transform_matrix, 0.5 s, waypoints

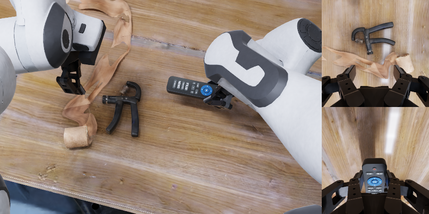R 601 -25 115, 2 44 -90, -100 0 -3, 39. L 549 266 160, 0 -17 -99, -100 -2 1, 70. Camera 117 -14 1043, 41 10 -91, 23 -97 0
right matrix: 0.011 -1.000 0.023 0.601 -0.898 0.000 0.440 -0.025 -0.439 -0.025 -0.898 0.115; gripper: 0.039
left matrix: 0.016 -1.000 -0.005 0.549 -0.986 -0.015 -0.167 0.266 0.167 0.007 -0.986 0.160; gripper: 0.070

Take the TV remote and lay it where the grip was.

right matrix: -0.001 -1.000 -0.005 0.666 -0.891 -0.001 0.453 -0.150 -0.453 0.005 -0.891 0.106; gripper: 0.000
left matrix: 0.003 -1.000 -0.002 0.541 -0.985 -0.002 -0.170 0.268 0.170 0.002 -0.985 0.170
